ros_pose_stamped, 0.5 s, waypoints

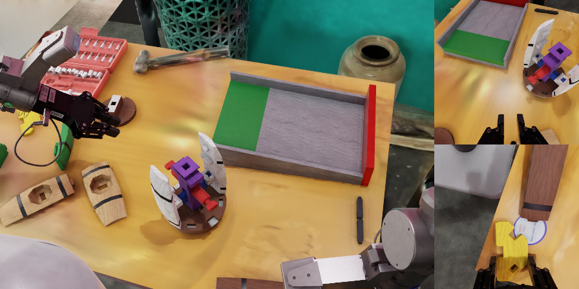R 255 -313 16, -4 17 -98, 97 23 0, 45. L 471 120 149, 20 -72 -67, -96 -27 0, 18. Camera 12 -202 725, 60 17 -78, 19 -98 -8
right_pose: {position: {x: 0.2546, y: -0.3125, z: 0.0161}, orientation: {x: -0.620, y: -0.780, z: -0.053, w: 0.070}}
right_gripper: {position: 0.0447}
left_pose: {position: {x: 0.4706, y: 0.1201, z: 0.1492}, orientation: {x: 0.728, y: -0.552, z: 0.324, w: 0.245}}
left_gripper: {position: 0.0181}

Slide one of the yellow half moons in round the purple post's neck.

right_pose: {position: {x: 0.2588, y: -0.3065, z: 0.0626}, orientation: {x: -0.614, y: -0.784, z: -0.064, w: 0.064}}
right_gripper: {position: 0.0000}
left_pose: {position: {x: 0.4521, y: 0.1015, z: 0.1863}, orientation: {x: 0.572, y: -0.710, z: 0.395, w: 0.109}}
left_gripper: {position: 0.0227}
